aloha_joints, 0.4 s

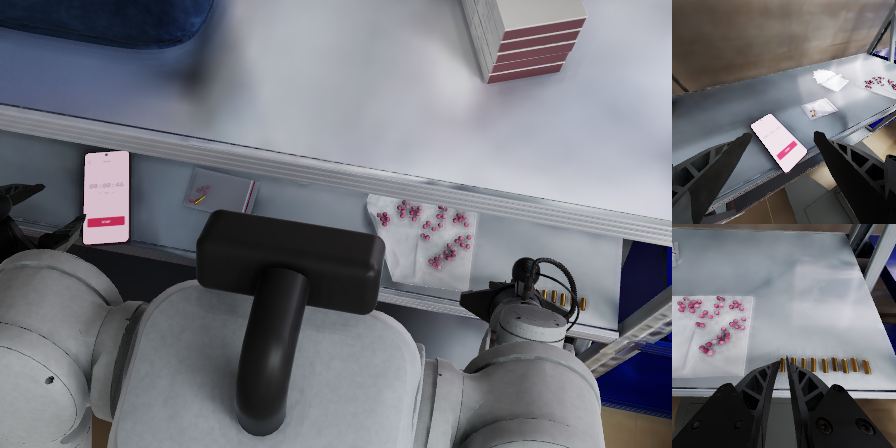R joints -126 -83 96 -113 4 43 5, 289 -252 30, 56 0 -83, 0 -100 0, 13. L joints 121 -84 -142 -102 6 8 -73, 254 399 139, 74 -33 -59, -41 -91 0, 82. Camera -87 -63 1232, 33 6 -94, 19 -98 0
[2.119, -1.458, -2.475, -1.777, 0.110, 0.133, -1.282, 1.00, -2.203, -1.445, 1.676, -1.975, 0.075, 0.749, 0.085, 0.16]

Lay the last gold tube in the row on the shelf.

[2.119, -1.458, -2.475, -1.777, 0.110, 0.133, -1.282, 1.00, -2.298, -1.438, 1.715, -2.018, 0.088, 0.686, 0.110, 0.66]
